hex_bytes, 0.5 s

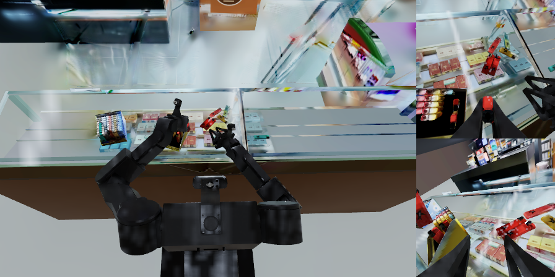R 43 1079 660, -61 13 78, 76 39 53, 41. L -90 1002 662, 41 69 59, 91 -25 -34, 9. Camera 1181, 1 87 49, 100 -1 0

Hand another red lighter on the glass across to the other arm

7C581188C5396FA83193D6F25BF6599B49BD979FFF
